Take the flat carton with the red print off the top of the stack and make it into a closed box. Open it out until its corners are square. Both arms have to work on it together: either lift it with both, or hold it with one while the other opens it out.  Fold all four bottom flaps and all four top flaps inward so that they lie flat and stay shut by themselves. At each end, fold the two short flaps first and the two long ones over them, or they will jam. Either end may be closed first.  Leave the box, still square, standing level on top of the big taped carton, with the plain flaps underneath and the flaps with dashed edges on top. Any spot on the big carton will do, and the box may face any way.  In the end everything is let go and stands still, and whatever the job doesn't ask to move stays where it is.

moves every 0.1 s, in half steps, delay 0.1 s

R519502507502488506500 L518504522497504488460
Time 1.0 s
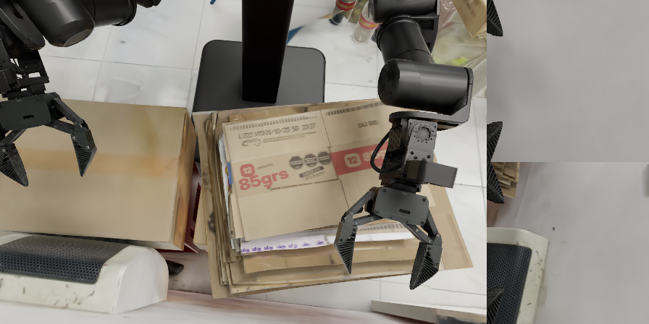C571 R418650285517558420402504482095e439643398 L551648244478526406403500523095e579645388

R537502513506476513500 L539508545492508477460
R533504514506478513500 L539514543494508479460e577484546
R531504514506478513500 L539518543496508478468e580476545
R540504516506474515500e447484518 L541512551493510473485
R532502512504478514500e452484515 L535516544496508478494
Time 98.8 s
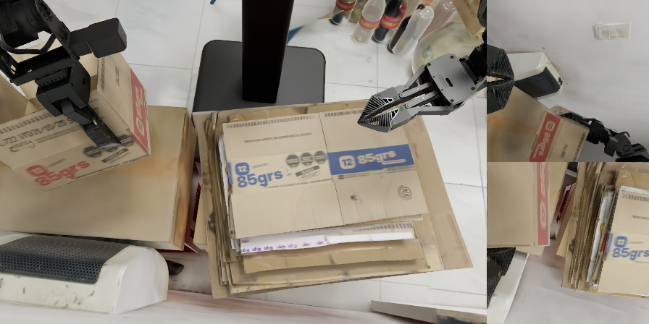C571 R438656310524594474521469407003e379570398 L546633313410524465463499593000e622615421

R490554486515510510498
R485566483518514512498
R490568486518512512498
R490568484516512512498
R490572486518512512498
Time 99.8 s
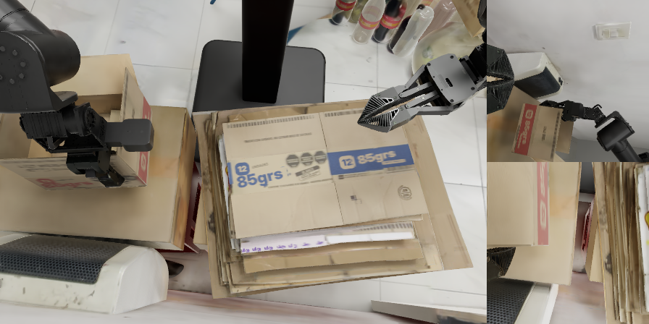C571 R431685302504600496503495400003e391573364 L546633313410524465463499593000e622615421

R498550499509506504498
R500548500505502503498
R499562498
R501572504504502501498
R500552506
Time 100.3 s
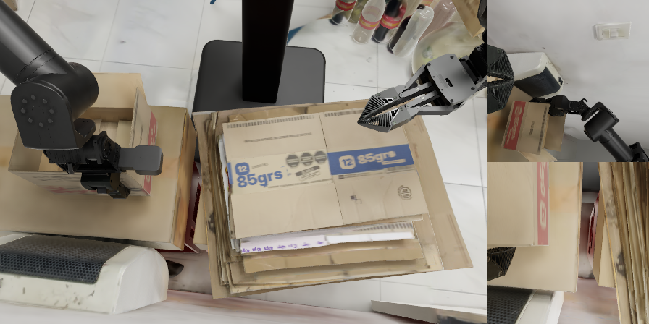C571 R430700301501600500499500400003e397580357 L546633313410524465463499593000e622615421

R501540504
R502538501
R503538505
R503532505
R503526503
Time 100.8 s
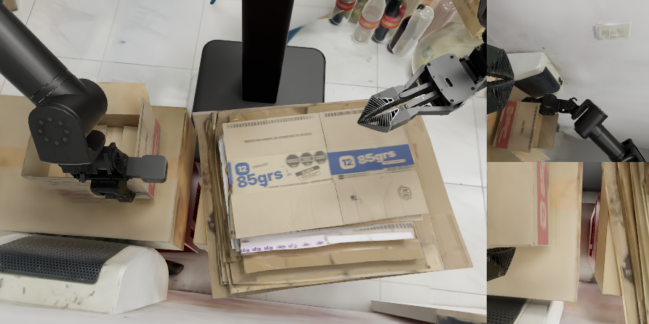C571 R430710301500600501499501400003e401586354 L546633313410524465463499593000e622615421

R501520502
R502516501
R502514501
R502514501
R501516502
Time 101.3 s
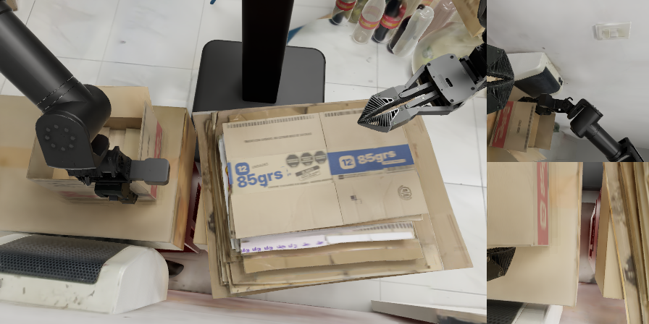C571 R430714301500600501499501400003e403588353 L546633313410524465463499593000e622615421

R502514501
R502508501
hold
hold
hold
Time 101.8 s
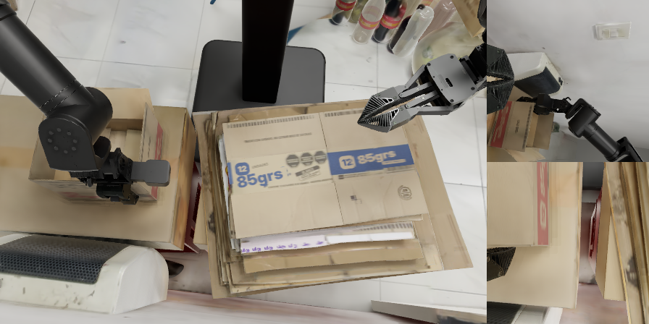C571 R430716301500600501499501400003e403590353 L546633313410524465463499593000e622615421

R502506501
R502512501
R501512502
R501512502
R500512500
R501512502
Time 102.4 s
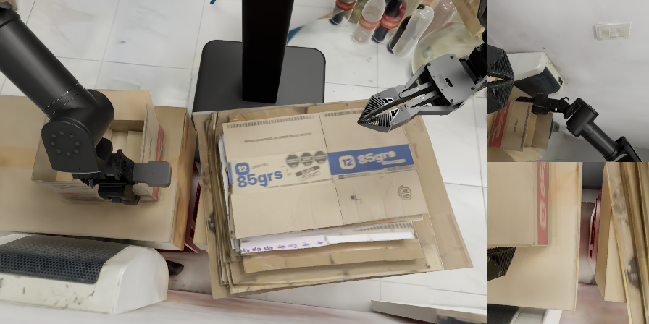C571 R430719301500600501499501400003e404591353 L546633313410524465463499593000e622615421

R501512502
R501514502
R500514500
R500500500
R500500500
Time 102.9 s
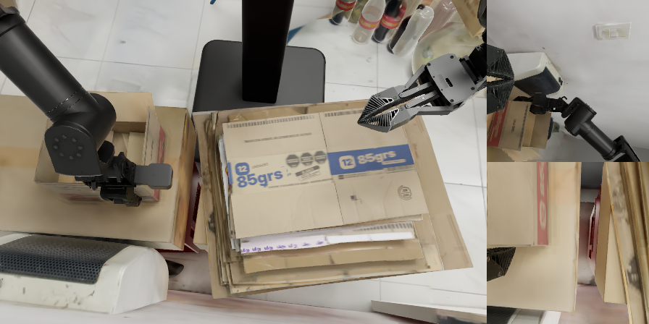C571 R431721301501600501498501400003e406593352 L546633313410524465463499593000e622615421

R498500501
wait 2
R498500501500500500514
R498500501500500500512
R500500500500500500510
hold
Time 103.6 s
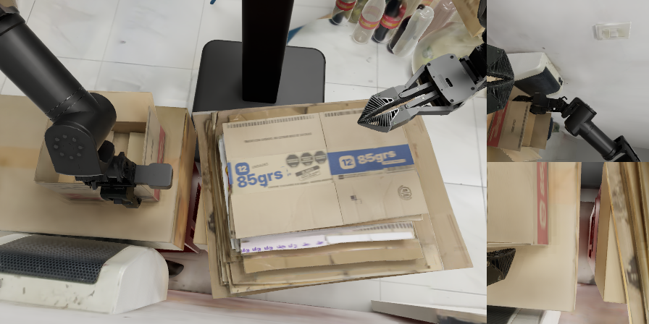C571 R431721301501600501498501400012e405592352 L546633313410524465463499593000e622615421

hold
hold
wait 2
R501454502
R501406502
R497380488
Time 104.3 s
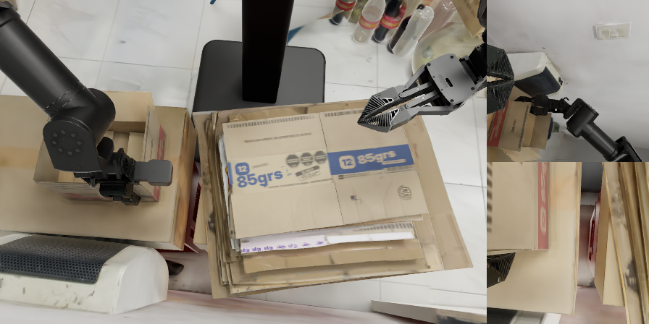C571 R431715303501600502499502400014e403589353 L546633313410524465463499593000e622615421

R496378486
R497378490
R499378490
R525402510
R553426529
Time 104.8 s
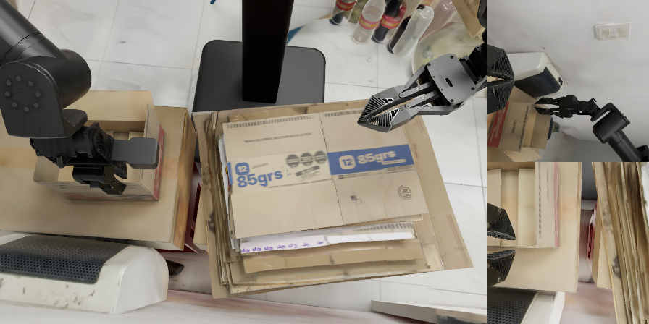C571 R431686303500600502498502400014e395573358 L546633313410524465463499593000e622615421

R559460534
R543482520
R530496519
R527498516
R523498515
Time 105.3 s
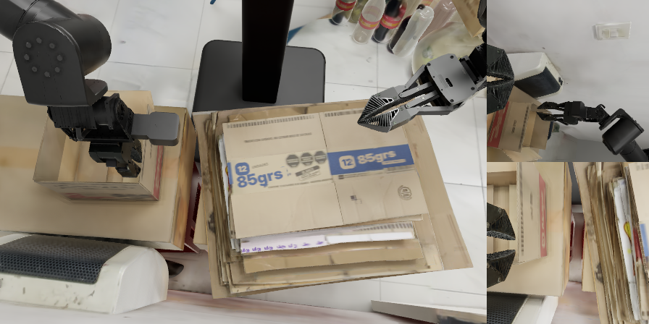C571 R442679309501600501498501400014e395570358 L546633313410524465463499593000e622615421

R519498509
R515498508
R513500509
R515500508
R515498508
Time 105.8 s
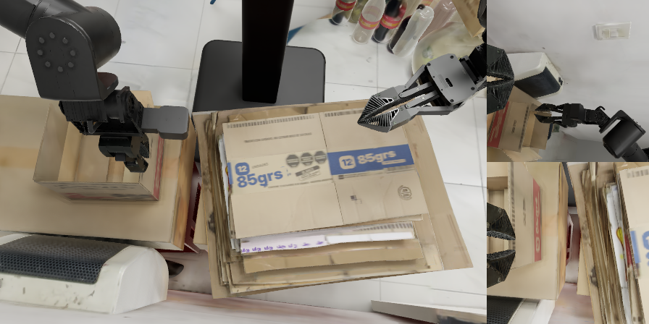C571 R445679312501600501498501400014e396570357 L546633313410524465463499593000e622615421

R512498507
R507500504
R504500501
hold
hold
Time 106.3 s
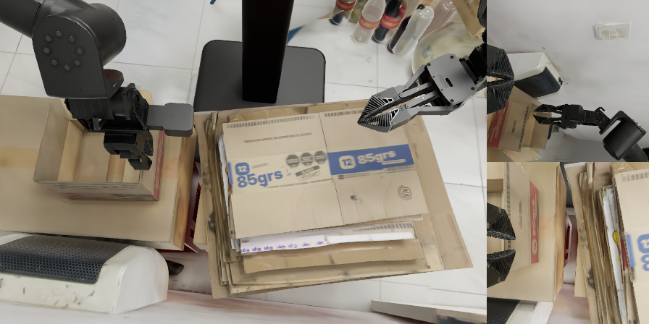C571 R447679313501600501498501400014e396571357 L546633313410524465463499593000e622615421

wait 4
R502506531
R504512559498498501500
R502512553
R500536531
R497560519
R499550519
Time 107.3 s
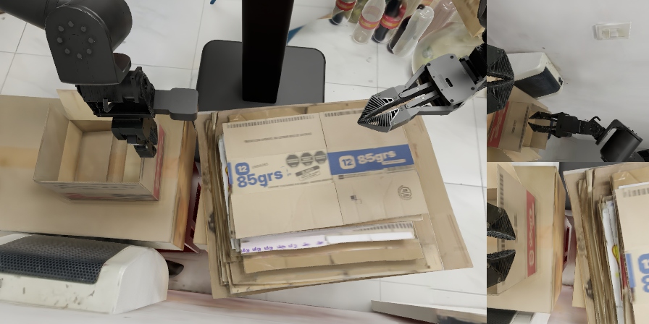C571 R448684321501600499499499400014e394573360 L546633313410524465463499593000e622615421

R478540512
R456542499
R433534506
R427516505
R427514499
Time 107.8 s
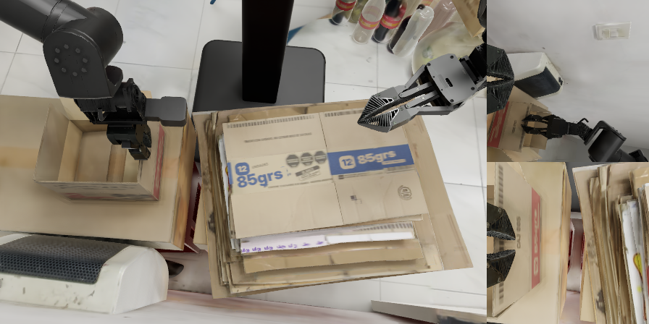C571 R439694323501600501500501400014e392577363 L546633313410524465463499593000e622615421

R429524496
R436538501
R442548501
R456560506
R465566507
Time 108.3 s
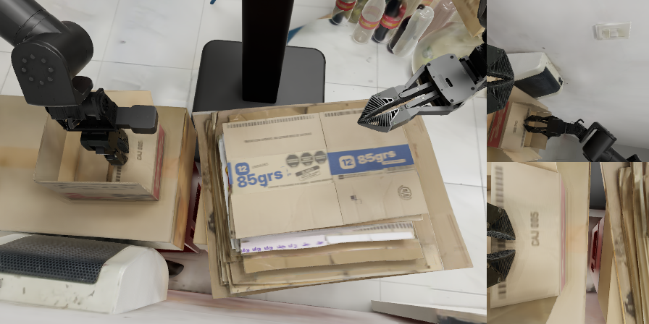C571 R425702322501600500499500400014e388577369 L546633313410524465463499593000e622615421

R481556507
R491542506
R499524502
R501514502
R500500500
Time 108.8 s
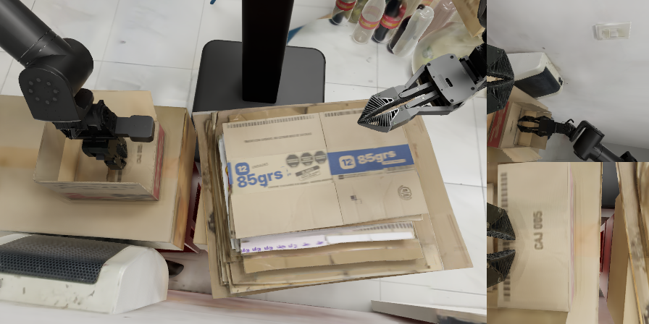C571 R421713323500600500499500400014e390582367 L546633313410524465463499593000e622615421

R500492500
R483450498
R462410498
R443396488
R437400488
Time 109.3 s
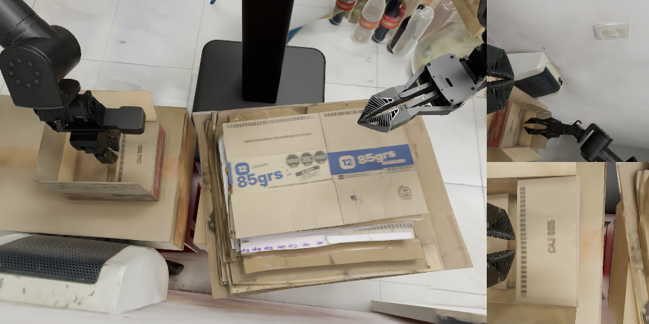C571 R417702324501600502500502400014e386577373 L546633313410524465463499593000e622615421

R435426491
R433450491
R431462496
R455476495
R455478495
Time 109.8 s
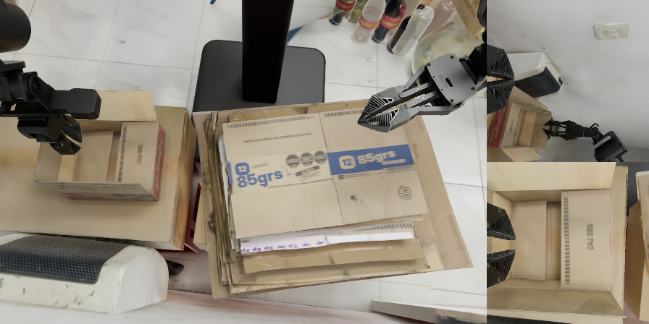C571 R402687323501600501500501400014e380571389 L546633313410524465463499593000e622615421

R442474499
R425470498
R454480498
R451490497
R437494498
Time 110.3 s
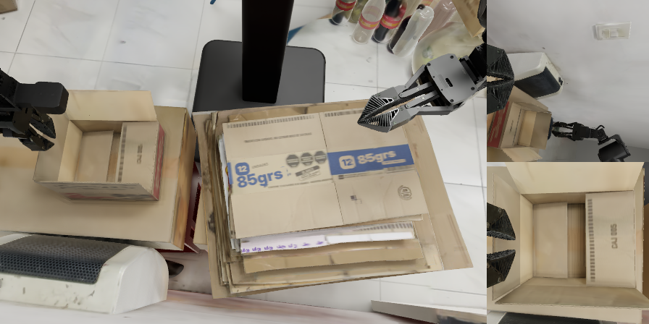C571 R390682324501600501500501400014e379571396 L546633313410524465463499593000e622615421

R419494499
R449496497
R454512498
R446530498
R443536505
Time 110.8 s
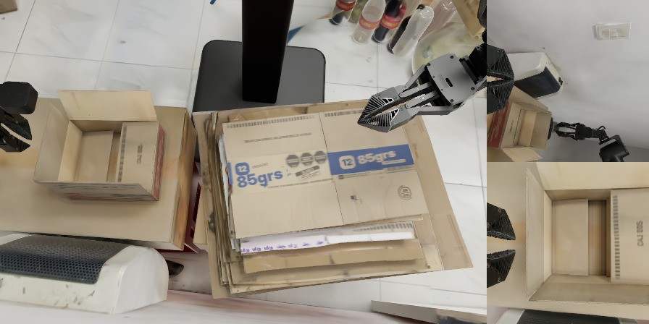C571 R376683322501600499500499400014e379572396 L546633313410524465463499593000e622615421

R489544507
R531552506
R543548507
R554526508
R566506505
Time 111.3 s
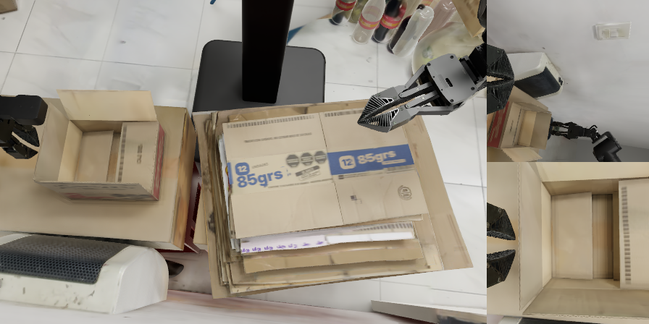C571 R377693323500600500499500400014e380572389 L546633313410524465463499593000e622615421

R575512501
R574520497
R546516502
R538528504
R542544501
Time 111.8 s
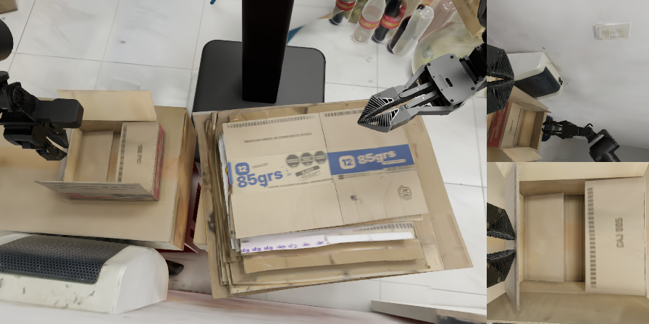C571 R392697323500600500499500400014e381573385 L546633313410524465463499593000e622615421

R536534505
R526540505
R523558502
R518544505
R508532506
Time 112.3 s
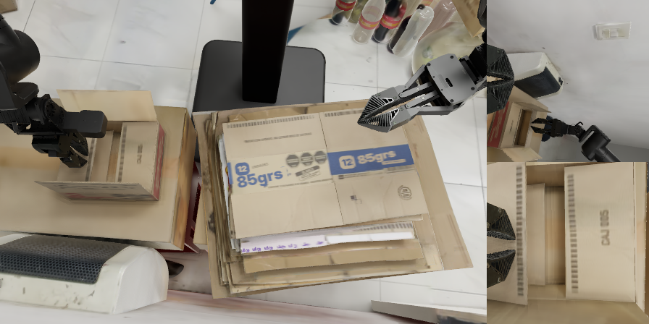C571 R399708323501600500499500400014e384576377 L546633313410524465463499593000e622615421

R500528500
R501524504
R501514504
R500500500
R501492498
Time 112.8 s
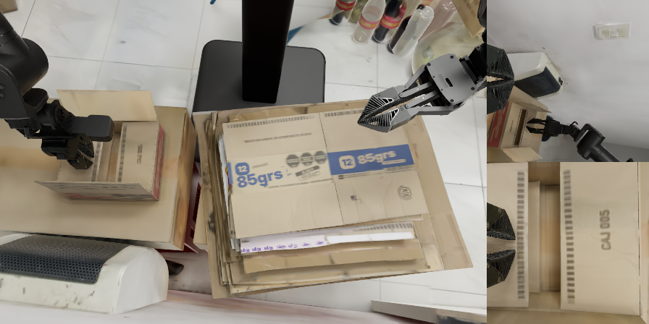C571 R400713323500600500499500400014e386578374 L546633313410524465463499593000e622615421

R506450509
R510412522
R506436509
R503476495
R498496499
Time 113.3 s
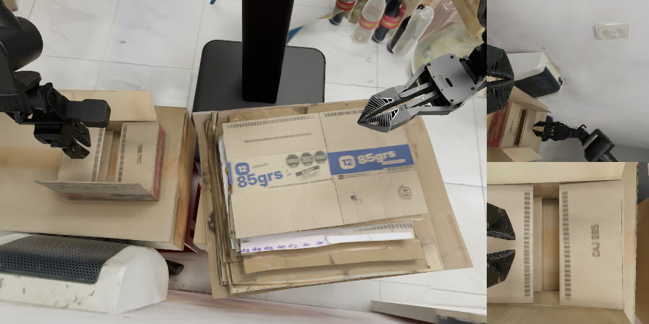C571 R402702326501600501499501400014e382574382 L546633313410524465463499593000e622615421

hold
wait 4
R509460518496500501500
R518422535494500502500
R532416549482502496500
R537426559472502497500
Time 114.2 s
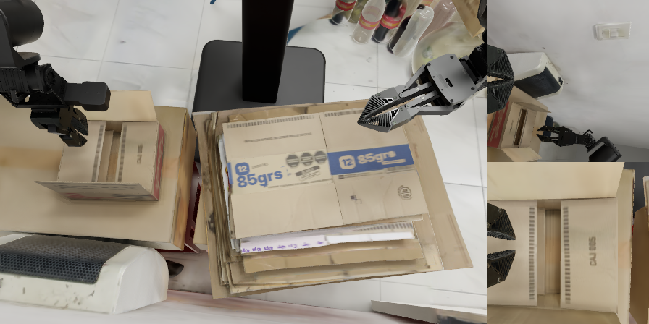C571 R403692331499600497501497400014e380573395 L546633313410524465463499593000e622615421

R536450573476504496500
R531464568478504496500
R522474567482504496500
R513496573487504497500
R506512577489502499500
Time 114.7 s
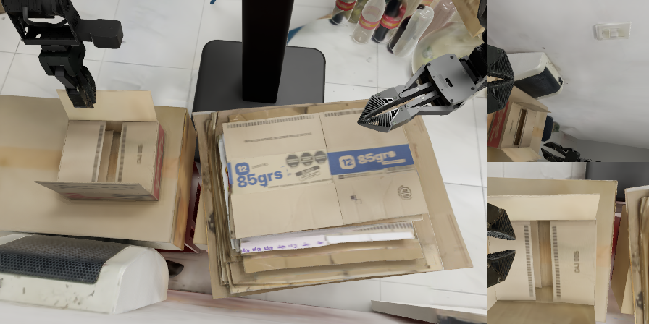C571 R410681346500597476500476403014e384578432 L546633313410524465463499593000e622615421

R503520582494502500500
R502524582496502499500
R502526582495502497500
R500526583496502499500
R495542574496502501500
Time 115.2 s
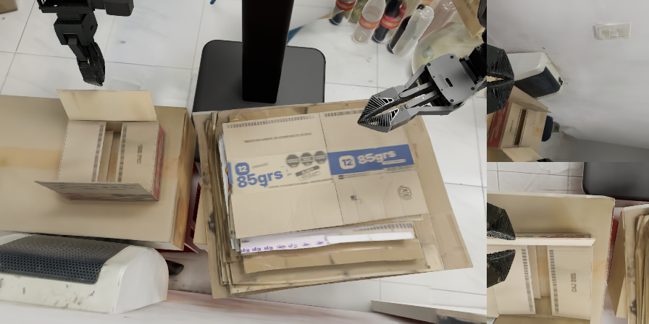C571 R411684363500594466500466406014e394572451 L546633313410524465463499593000e622615421

R498558563496502499500
R500550548
R502538499
R500532452
R501524442
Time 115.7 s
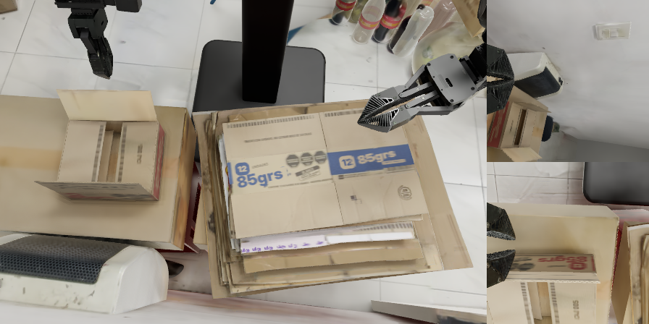C571 R411695371500593464498464407014e395572451 L546633313410524465463499593000e622615421

R501492435510498499500
R501464427525498500500
R502462400521496501500
R503480402519496501500
R498490418517496502500
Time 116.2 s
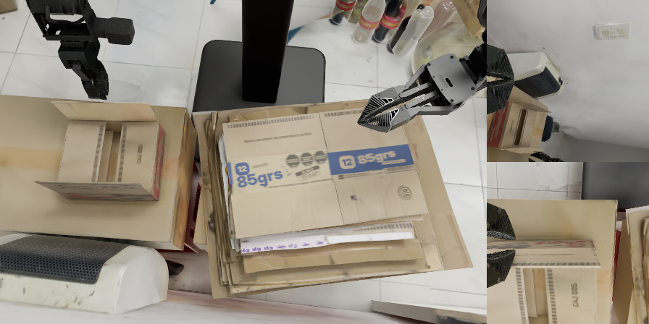C571 R411693356501598481497481402014e385578431 L546633313410524465463499593000e622615421

R498506422517496502500
R497522426519496503500
R492520423518494505500
R491534436512494505500
R495554452505496503500
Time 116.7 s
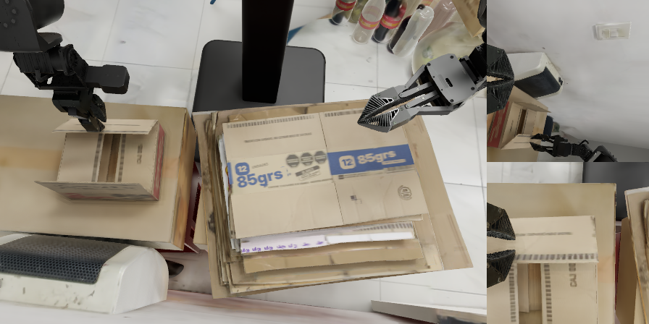C571 R411697338501600498498498400014e380572392 L546633313410524465463499593000e622615421

R498566471505498503500
R500556484
R502546493
R502532501
R503518503
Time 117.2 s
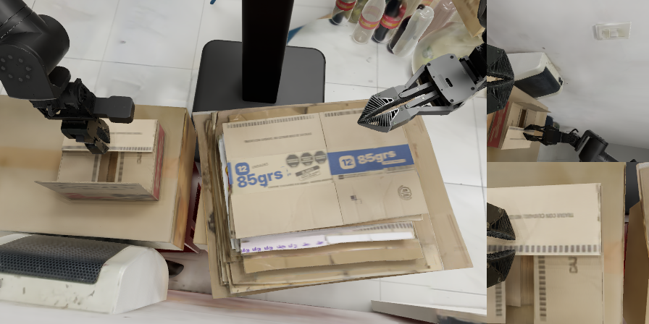C571 R410710332499600500499500400014e385574374 L546633313410524465463499593000e622615421

R502502501
R502490499
R502450485
R498416471
R500402448
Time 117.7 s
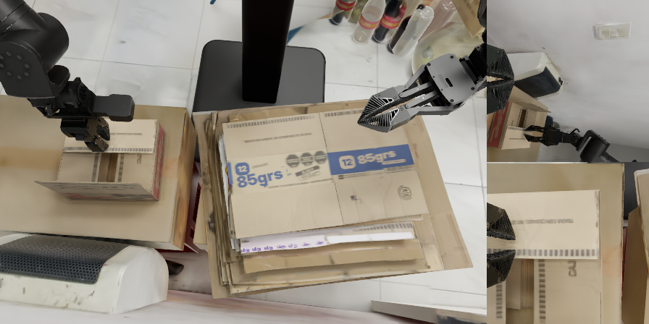C571 R411705332499600502499502400014e385572375 L546633313410524465463499593000e622615421

R501404442
R499418426
R499430411
R499448411
R501460419
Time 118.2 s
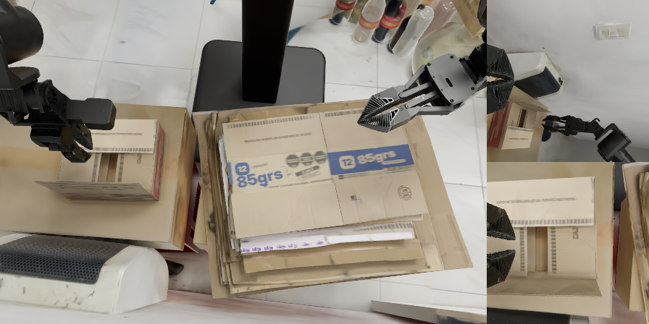C571 R410685316500600501499501400014e385565375 L546633313410524465463499593000e622615421

R501470434
R502484431
R501498427
R500502432
R503524441
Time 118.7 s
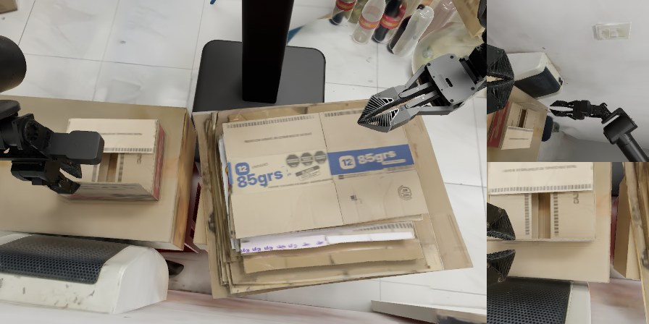C571 R410679298500600500499500400014e391563364 L546633313410524465463499593000e622615421

R502546448
R503546464
R503548505
R506552538
R504546545
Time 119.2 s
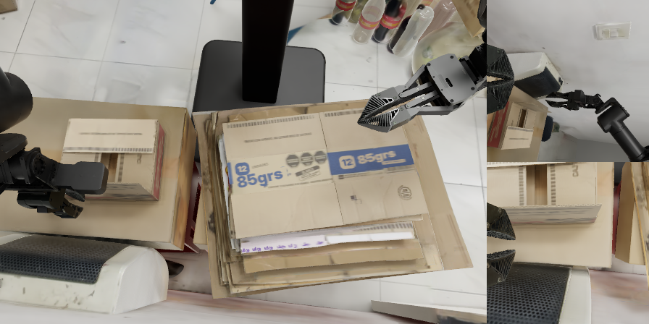C571 R410688290500600499499499400014e397568356 L546633313410524465463499593000e622615421

R500518554
R500496562
R500500570
R500510568
R500510546
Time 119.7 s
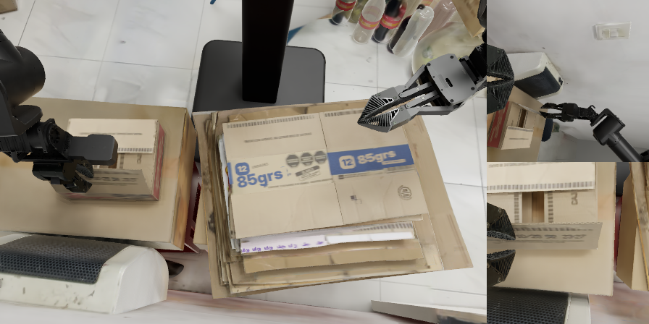C571 R410693305499600500499500400014e391568363 L546633313410524465463499593000e622615421

R500520539
R502534545
R500534548
R500544539
R500556531
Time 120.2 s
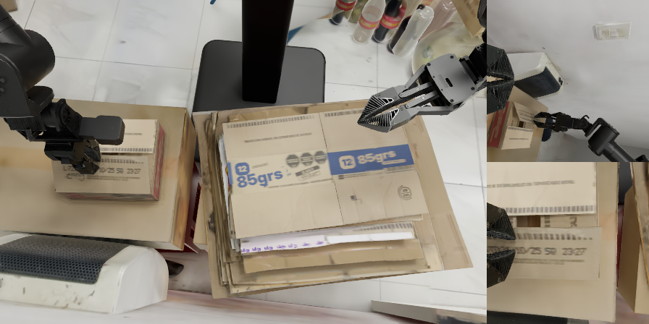C571 R410699316500600499499499400014e388570368 L546633313410524465463499593000e622615421

R502550531
R502542522
R503540510
R502530508
R503518505
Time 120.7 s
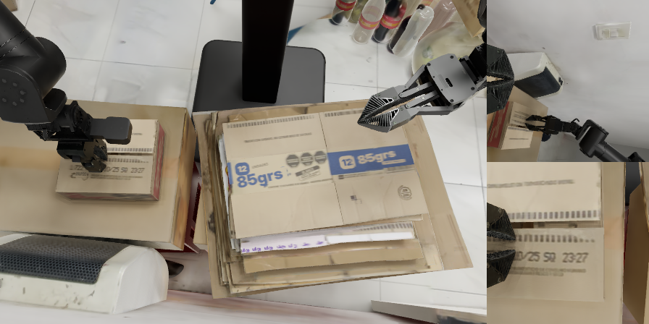C571 R410710320499600500499500400014e389575367 L546633313410524465463499593000e622615421

R504500499
R503490497
R497452497
R487420499
R479406497
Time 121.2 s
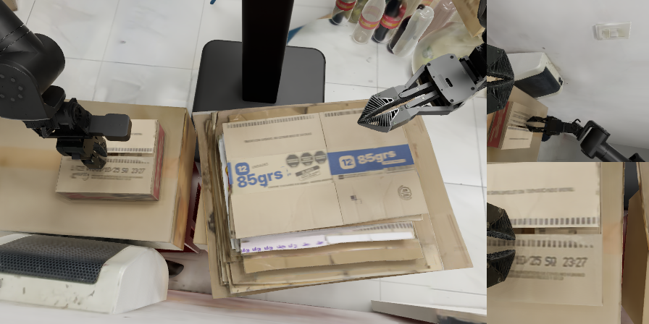C571 R410705322499600501499501400014e388573370 L546633313410524465463499593000e622615421

R474408503
R468412513
R465416518
R462418521
R464418520
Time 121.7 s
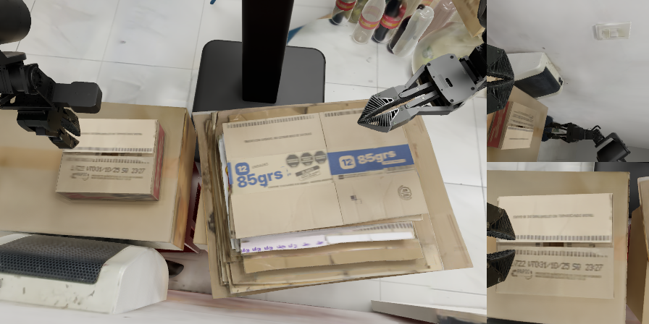C571 R401683327498600502500502400014e381568390 L546633313410524465463499593000e622615421

R468418519495502495500
R468420519495502495500
R481452505495504495500e507534556
R495486495495504497500e502502514
hold
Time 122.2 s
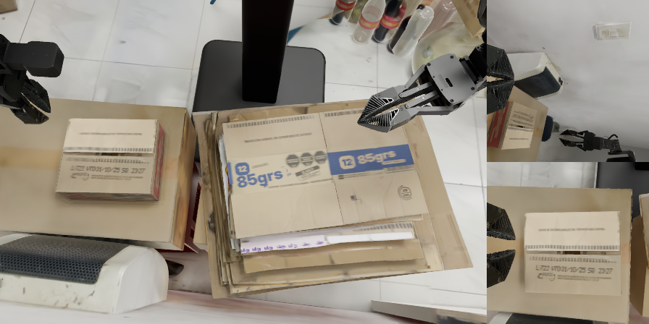C571 R394667332500600500499500400014e380580414 L546633313410524465463499593000e622615421

R501502504
hold
hold
hold
hold
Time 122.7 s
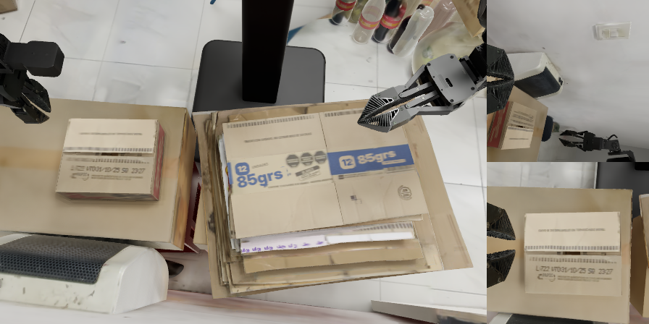C571 R394667332500600500499500400014e380579414 L546633313410524465463499593000e622615421

hold
hold
hold
hold
hold
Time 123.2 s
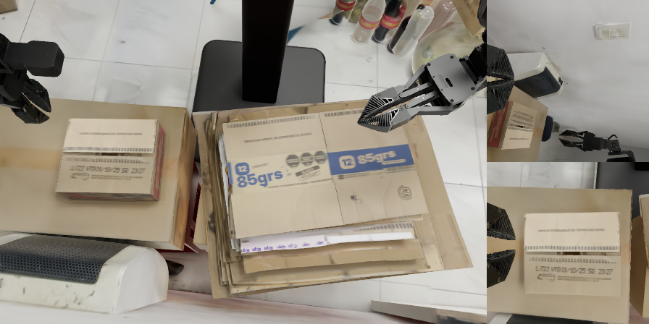C571 R394667332500600500499500400014e380579414 L546633313410524465463499593000e622615421

hold
hold
hold
hold
hold
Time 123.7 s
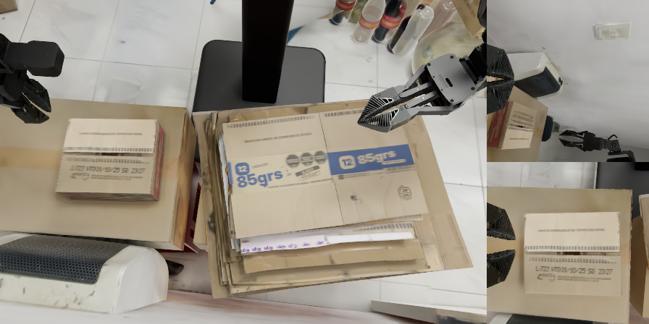C571 R394667332500600500499500400014e380579414 L546633313410524465463499593000e622615421

done
